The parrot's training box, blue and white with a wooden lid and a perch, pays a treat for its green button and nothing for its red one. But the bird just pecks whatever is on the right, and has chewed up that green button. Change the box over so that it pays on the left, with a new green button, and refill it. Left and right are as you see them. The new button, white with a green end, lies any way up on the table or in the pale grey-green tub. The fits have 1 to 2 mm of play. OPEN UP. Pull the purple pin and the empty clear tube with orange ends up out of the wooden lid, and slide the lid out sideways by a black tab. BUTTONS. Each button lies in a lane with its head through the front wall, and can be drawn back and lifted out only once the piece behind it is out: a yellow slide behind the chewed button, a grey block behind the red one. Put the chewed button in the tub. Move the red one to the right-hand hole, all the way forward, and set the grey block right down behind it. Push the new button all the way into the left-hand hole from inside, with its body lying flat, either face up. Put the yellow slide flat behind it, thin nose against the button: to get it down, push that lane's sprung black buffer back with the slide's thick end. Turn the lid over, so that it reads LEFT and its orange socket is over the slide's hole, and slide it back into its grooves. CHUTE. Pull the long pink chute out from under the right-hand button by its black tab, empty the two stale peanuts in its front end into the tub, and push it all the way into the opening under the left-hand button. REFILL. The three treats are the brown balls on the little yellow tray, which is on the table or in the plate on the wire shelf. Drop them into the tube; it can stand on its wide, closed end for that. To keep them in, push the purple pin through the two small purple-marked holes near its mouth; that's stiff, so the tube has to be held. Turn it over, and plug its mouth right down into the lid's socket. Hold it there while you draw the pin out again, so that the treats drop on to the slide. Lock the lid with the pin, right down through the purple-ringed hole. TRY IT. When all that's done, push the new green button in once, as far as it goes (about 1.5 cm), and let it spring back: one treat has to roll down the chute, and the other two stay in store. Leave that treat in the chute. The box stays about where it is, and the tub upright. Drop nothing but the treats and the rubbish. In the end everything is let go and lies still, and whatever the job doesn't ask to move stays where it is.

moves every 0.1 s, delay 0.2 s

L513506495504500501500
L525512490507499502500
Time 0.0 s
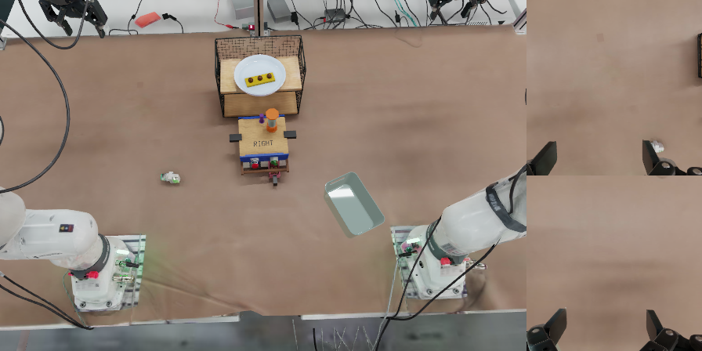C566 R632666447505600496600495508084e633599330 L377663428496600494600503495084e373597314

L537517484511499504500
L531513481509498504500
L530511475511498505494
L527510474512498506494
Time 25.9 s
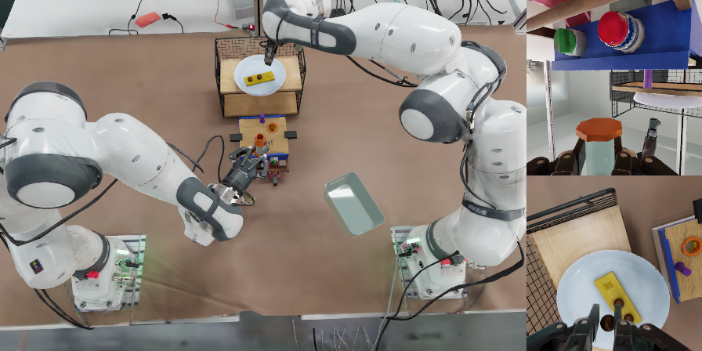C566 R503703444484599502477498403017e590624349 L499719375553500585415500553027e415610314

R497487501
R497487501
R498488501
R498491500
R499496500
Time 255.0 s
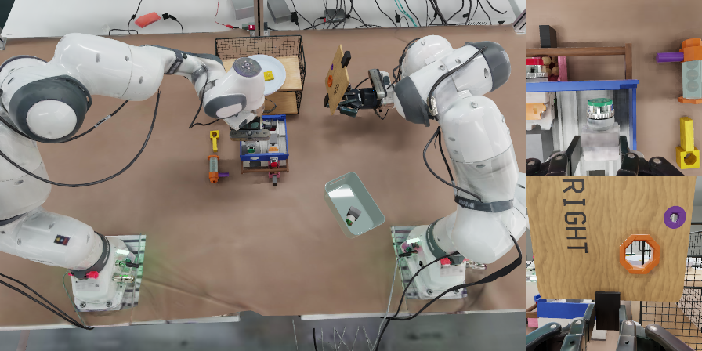C566 R554730424400500493493500600026e598636365 L488741392499600499400499497039e398616342

L511508496
L511505496502498499490
L510502496502498499490
L510500497502498499490
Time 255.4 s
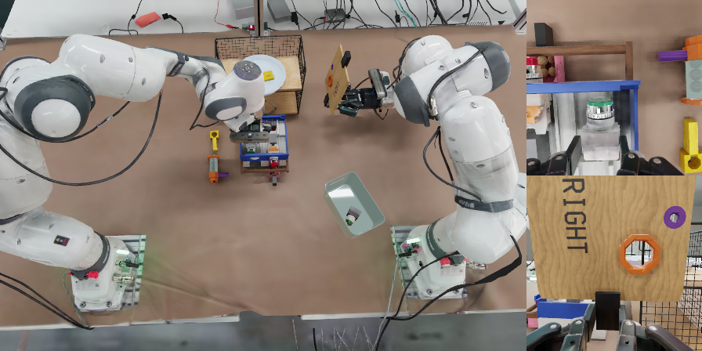C566 R554730424400500493493500600026e598636365 L488744392499600499400499498039e399617343

L511500497503498499490
L511500497503498499490
L509500497
L506500498
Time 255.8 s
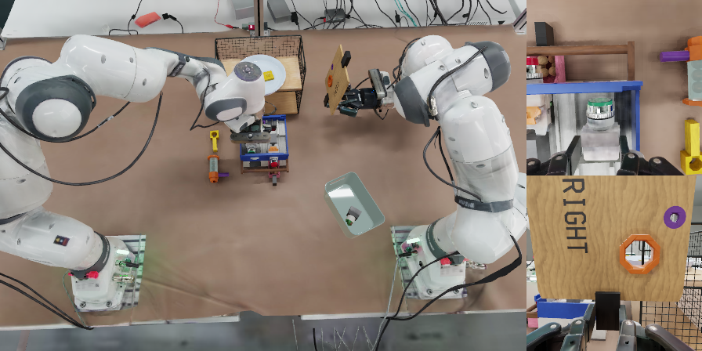C566 R554730424400500493493500600026e598636365 L488745392499600500400499497039e399618343

L503500500
L500500502
L500501502
hold
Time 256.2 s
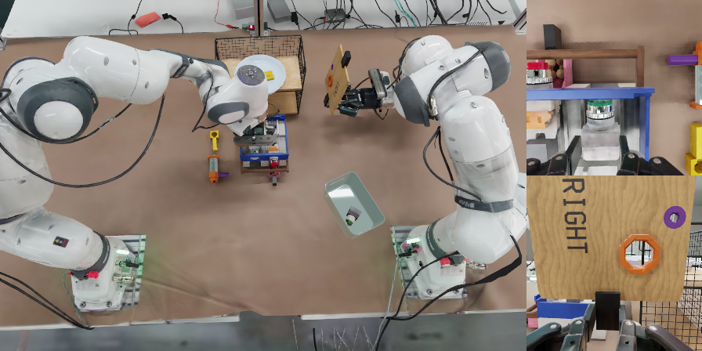C566 R554730424400500493493500600026e598636365 L491744391499600502400499496039e400618342

hold
hold
hold
hold
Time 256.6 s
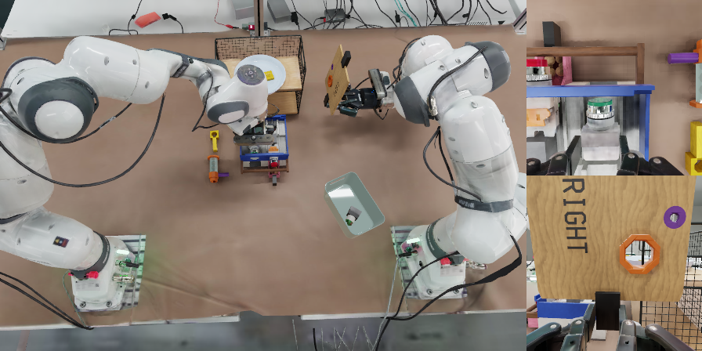C566 R554730424400500493493500600026e598636365 L490745392499600502400499496039e400618343

hold
L500502499
L500504499
L500507499
L500509500
L500507500
L500505500
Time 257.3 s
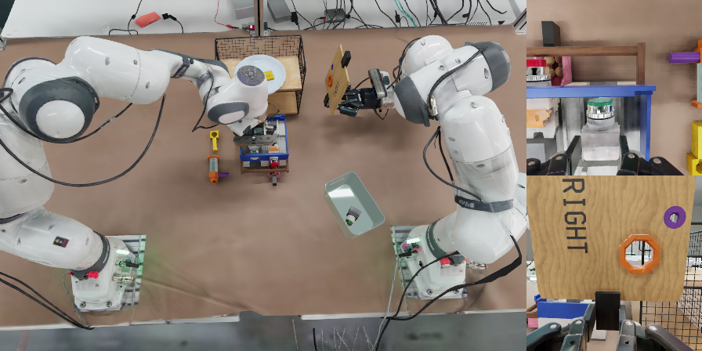C566 R554730424400500493493500600026e598636365 L491746392499600502400499496039e400618343

L500502501
hold
L500500498
L499500494
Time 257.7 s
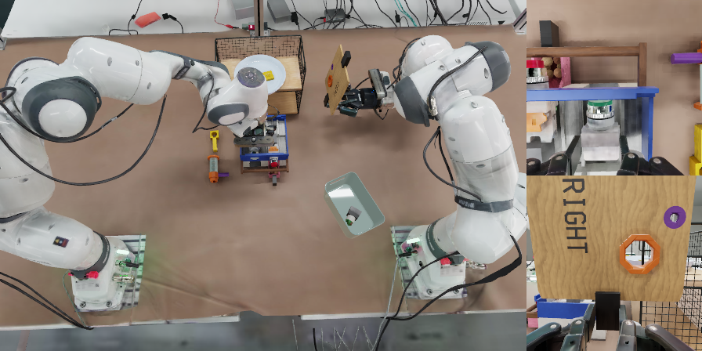C566 R554730424400500493493500600026e598636365 L491747391500600501400500496039e401619344

L499500493
L499500490
L499500487
L499500485
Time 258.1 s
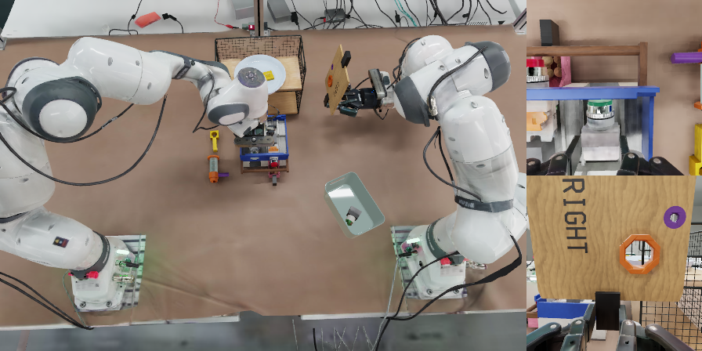C566 R554730424400500493493500600026e598636365 L491747392499600502400500496039e401619344

L499500485
L499500486
L496500488
L496500489
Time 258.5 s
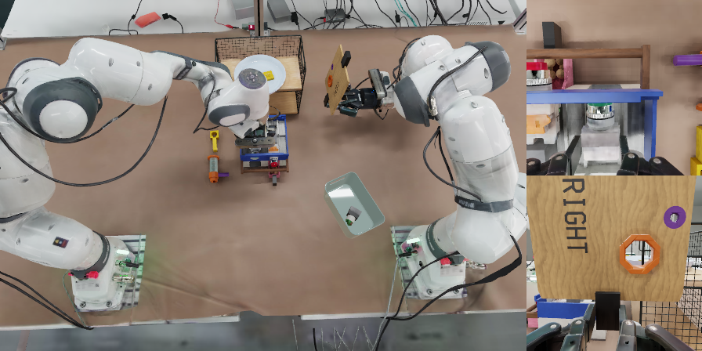C566 R554730424400500493493500600026e598636365 L491747391499600502400500496039e401619344

L496500489
L496500489
L496500489
L496500489
L496500489
L496500491
L496500494
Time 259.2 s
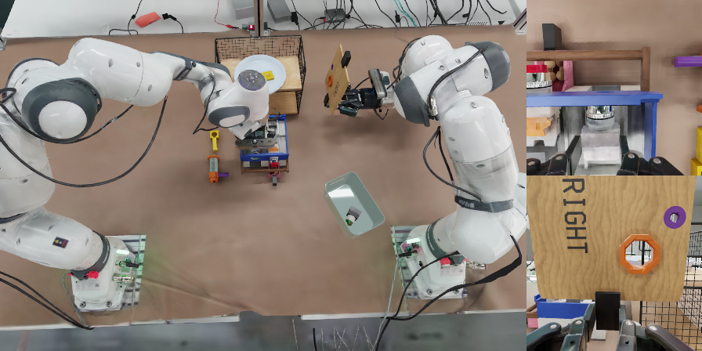C566 R554730424400500493493500600026e598636365 L492747390500600503400500496039e401619343

L496500497
L497500500
L497500501
L498500501
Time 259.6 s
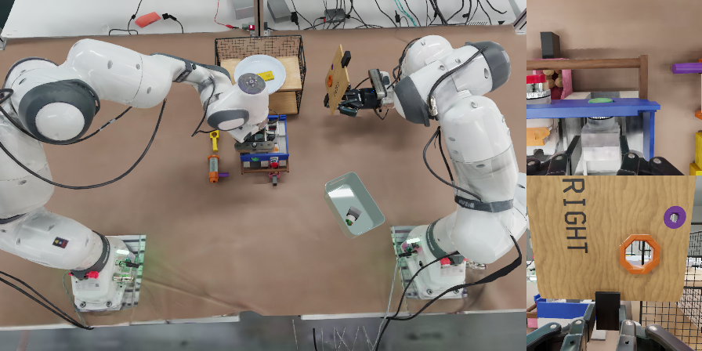C566 R554730424400500493493500600026e598636365 L491747388500600503400500496039e401618342

L498500501
L498500501
L498500501
L498500501
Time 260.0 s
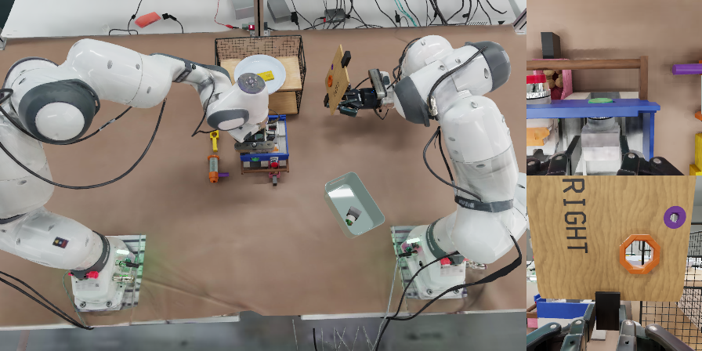C566 R554730424400500493493500600026e598636365 L491747388500600502400500496039e401618342

L498500501
L498500501
L498500501
L498500501499502500514
L499500501499502500512
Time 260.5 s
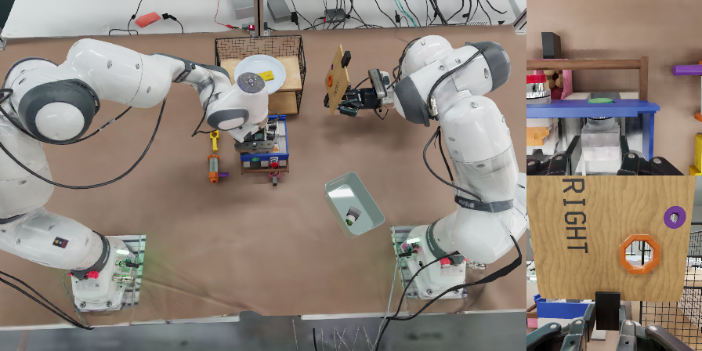C566 R554730424400500493493500600026e598636365 L491747388500600502400500495039e401618342

L499500502499501500512
L501500502500501500508
L506497504
L507497504
